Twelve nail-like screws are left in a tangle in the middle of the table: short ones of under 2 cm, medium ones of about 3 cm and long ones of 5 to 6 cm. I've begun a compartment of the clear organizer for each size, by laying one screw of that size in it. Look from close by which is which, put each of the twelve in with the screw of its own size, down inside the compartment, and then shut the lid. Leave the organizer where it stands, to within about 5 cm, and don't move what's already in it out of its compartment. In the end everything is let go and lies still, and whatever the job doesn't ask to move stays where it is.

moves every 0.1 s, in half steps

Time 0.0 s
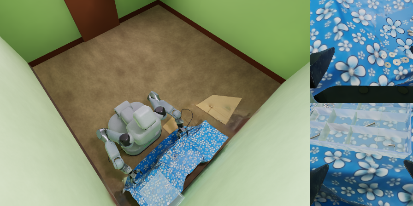C562 R462938259569557455445501416102e362891369 L581941367531559426409495458101e487892478

R505476494502498504500
R512452489506498508500
R525432484503496508500
R529432483500496508500e431424385
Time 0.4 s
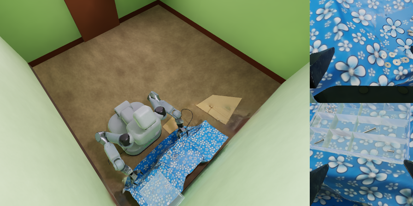C562 R465929256567562458445502416102e358889358 L581941367531559426409495458101e487892478

R533438487502496510500e412364355
R531454501505494515500
R537458501504494514500
R543458500502494513500e489392365
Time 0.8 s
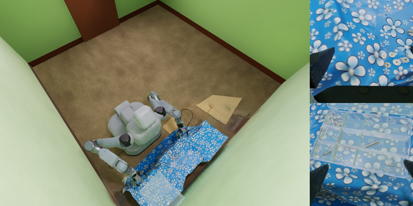C562 R472918255563568462447502415102e347865329 L581941367531559426409495458101e487892478

R548464503503494511500e507402366
R553468504503494511500
R557472505503494511500
R558476507503496511500e548450377
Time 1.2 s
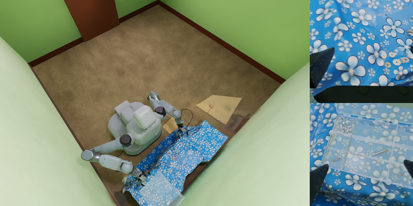C562 R483912256558574467449501414102e351851304 L581941367531559426409495458101e487892478

R554482505503496511500
R548486506502496510500
R537492504502496507500
R521496503
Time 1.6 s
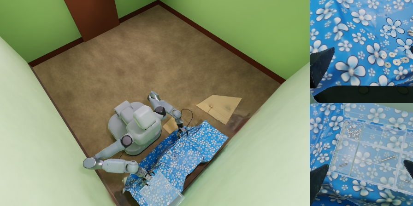C562 R492910257555578469451500413102e360847287 L581941367531559426409495458101e487892478

R517498502500500500500
R511498502
R506498503
hold
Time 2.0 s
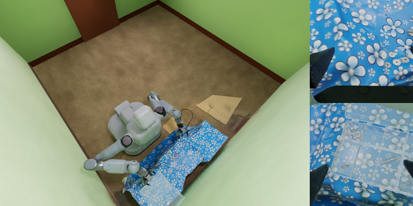C562 R494910258555578469450500413102e362848284 L581941367531559426409495458101e487892478

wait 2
R516508525501494501492
R528516549502488504492
R533522565503484505486
R533524565503482505490
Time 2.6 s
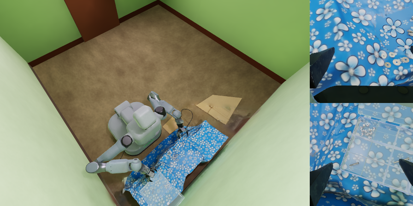C562 R499913267555579474457500410090e367851278 L581941367531559426409495458101e487892478

R533522562503482505486
R532522561503482505490
R532520561503482505486
R532522561502484504490
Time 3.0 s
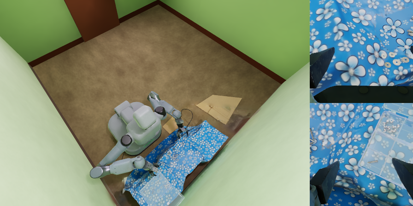C562 R505916277555581481467501406076e375853270 L581941367531559426409495458101e487892478

R533522562500484506486e562488451
R532524563502482507490e570480452
R532520558500482506486
R531522555502486504490
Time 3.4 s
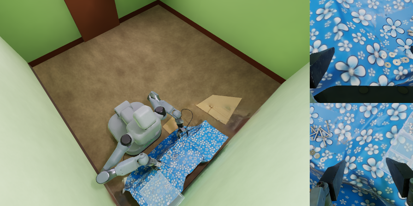C562 R513921291554583489480500402057e391851260 L581941367531559426409495458101e487892478

R530522559502484504486
R529524561500484506490e589470464
R530524559500484506486e597460466
R530524554499484507490
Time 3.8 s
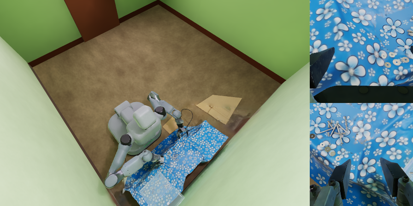C562 R519926304552585496491500400041e409847253 L581941367531559426409495458101e487892478

R531524555500484506486
R531522555500484506490
R517514532500492503494e563468492
R516512527500494503490e559458497
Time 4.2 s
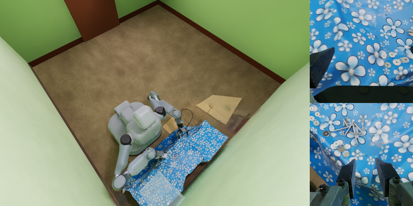C562 R525929313550587501500501400028e424844250 L581941367531559426409495458101e487892478

R517514529497490503491
R520514534499490504494
R512510519e541478502
R511506515500496500491e534472504
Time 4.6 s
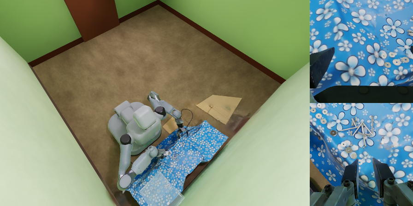C562 R528931319548588503505501400020e435840250 L581941367531559426409495458101e487892478

R509508514499494501491
R509508514499494501494
R508506512
R505506512499496501500e527478506
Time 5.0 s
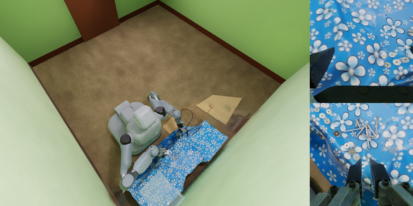C562 R530932322548588504508500400012e440838251 L581941367531559426409495458101e487892478

R505506512e529474507
R506504505499498501500
R506504508
R505504507500498503500
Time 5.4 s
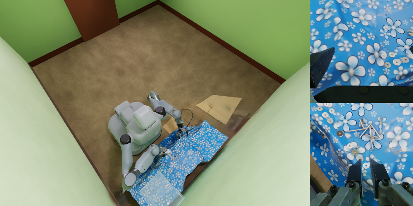C562 R531933324547588505510500400012e445835251 L581941367531559426409495458101e487892478

R503502503e510486504
Re504488504
hold
hold
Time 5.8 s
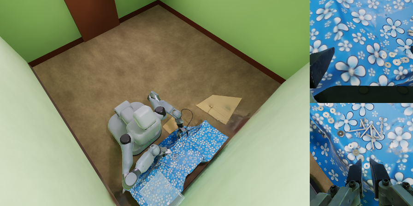C562 R531933324546589505510500401012e446834252 L581941367531559426409495458101e487892478

hold
R515518492500502503500
R532536485499504504500
R539544481499506507500
R539544481499508507500
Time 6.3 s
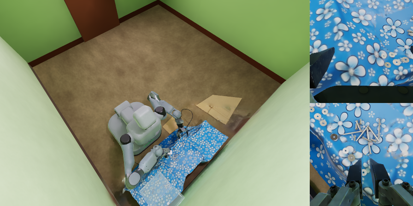C562 R537939321543590503507500400012e453837253 L581941367531559426409495458101e487892478

R540544479499508507500e547504513
R540546479499508507500e549500514
R541544475499508507500
R540544476500508506500
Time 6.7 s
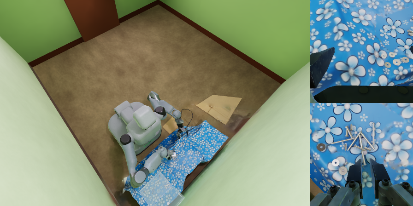C562 R545948317539592501502500400012e462838255 L581941367531559426409495458101e487892478

R522528487
R518524489500502506500
R522526490500502506500
R526526486500506503500
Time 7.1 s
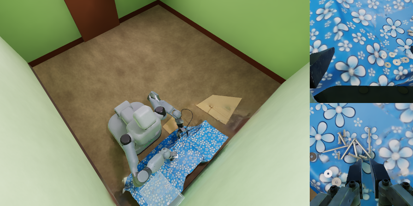C562 R550953315536593500499500400012e467841257 L581941367531559426409495458101e487892478

R512518492
R510514495e515498508
R511516497500500503500e517498508
R511514491
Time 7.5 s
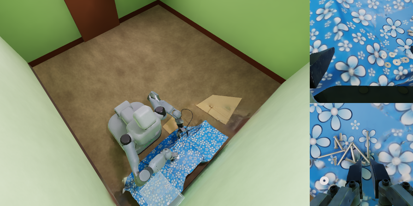C562 R552956314535594500498500400012e469842258 L581941367531559426409495458101e487892478

R509510492
R507512495
R508512497499502501500
R508512497
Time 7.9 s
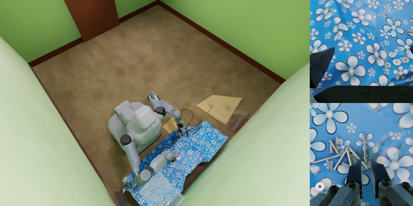C562 R554958313534594499497500400012e471843259 L581941367531559426409495458101e487892478

R507510498
R504506498
hold
hold
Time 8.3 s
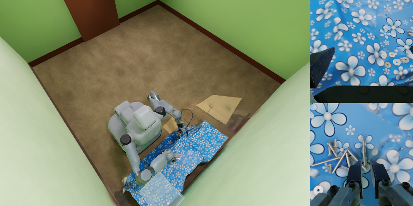C562 R555959312534594499497500400012e472844259 L581941367531559426409495458101e487892478

hold
R513522501
R527542500501498501500
R518544498
R507536495
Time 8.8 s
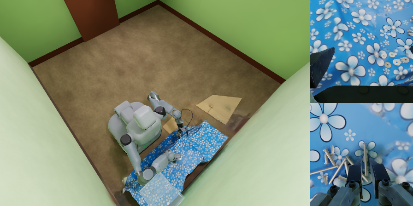C562 R559966312534594500498500400012e475848261 L581941367531559426409495458101e487892478

R499524499
R499518501
R500508500500500500493
R500504500500500500493
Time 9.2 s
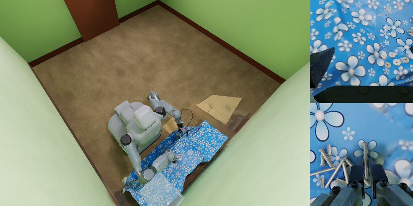C562 R559968312534594500498500400007e476850261 L581941367531559426409495458101e487892478

hold
hold
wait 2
R500490500
R500478500
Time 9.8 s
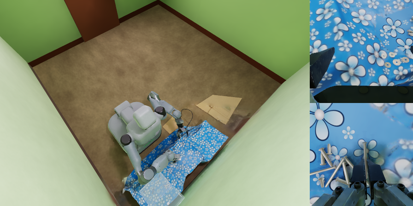C562 R558968312533594500498501400004e475849261 L581941367531559426409495458101e487892478

R498452496
R498434490
R493430483
R488434481
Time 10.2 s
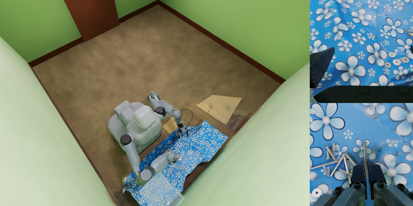C562 R557957310533594500498501400005e472842259 L581941367531559426409495458101e487892478

R492458488
R500482497
R499496501
R499496499
R499496499
R501496499
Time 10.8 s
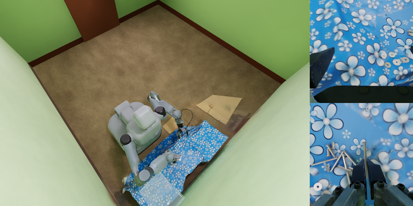C562 R556954309533594500498500400005e468839258 L581941367531559426409495458101e487892478

hold
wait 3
R482490478500498500500
R464482457
R454478446500496500500
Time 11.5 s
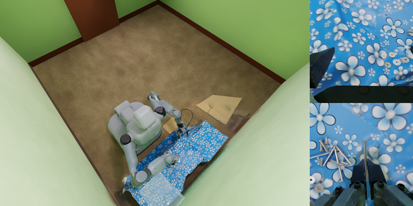C562 R553951305534594500499500400005e464837256 L581941367531559426409495458101e487892478

R453480453e447442493
R453480450500496500500e452432500
R453478445497494500500
R451478443
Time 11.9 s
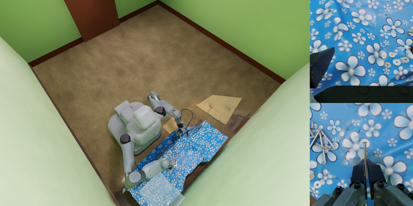C562 R542946293534594502503501400005e450826255 L581941367531559426409495458101e487892478

R453480450500496500500e445448505
R453482450500494500500e452440511
R451482443
R451484443499498501500
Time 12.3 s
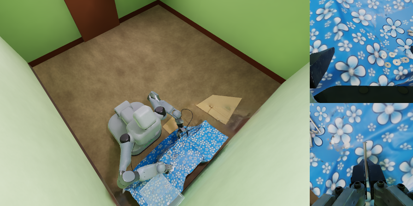C562 R533942283534594503507501400005e439818256 L581941367531559426409495458101e487892478

R452486449500496500500e450460514
R452488446500496500500e459452519
R448490441497496500500
R451494440
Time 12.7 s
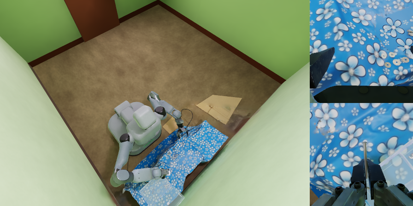C562 R524940272534594504510500401005e428811258 L581941367531559426409495458101e487892478

R452496446500498500500e466470518
R453498445500496500500e476464521
R450498436499496501500
R450500439
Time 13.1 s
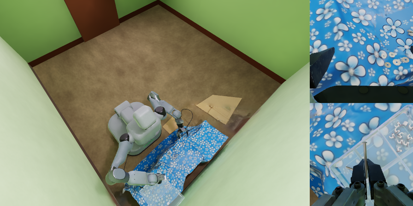C562 R514939262534594505514501401005e421807261 L581941367531559426409495458101e487892478

R451500440500498500500e472484513
R451500443500496500500e480482514
R450500439499496501500
R451500440
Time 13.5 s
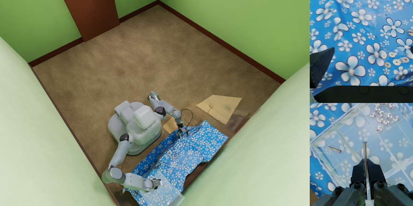C562 R504939251533594507517501401005e415806263 L581941367531559426409495458101e487892478

R451502440497498500500
R451504440497496500500
R453504445
R471502463
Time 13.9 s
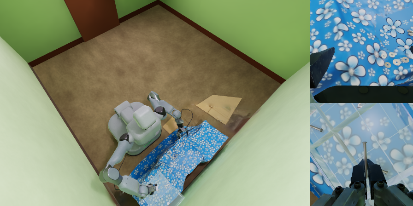C562 R495939241533594507519500402005e410807264 L581941367531559426409495458101e487892478

R479516473500500500500
R479528476
R473534476501498501500
R485532490
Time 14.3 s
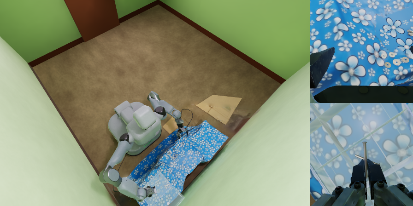C562 R492944236534594507521500402005e410809262 L581941367531559426409495458101e487892478

R493530496
R496526502
R497520500
R500516500
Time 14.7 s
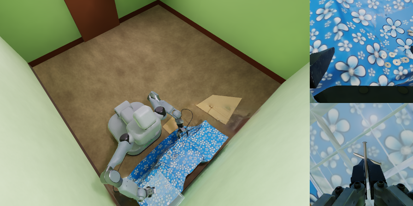C562 R491948236533594507520501402005e412811261 L581941367531559426409495458101e487892478

R500516500
R500516500e497514495
R499516501e497514495
R497512500
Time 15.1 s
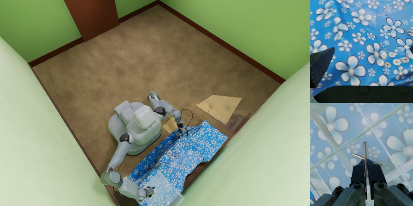C562 R492951236533594507521501402005e412813260 L581941367531559426409495458101e487892478

R497508500
hold
hold
hold
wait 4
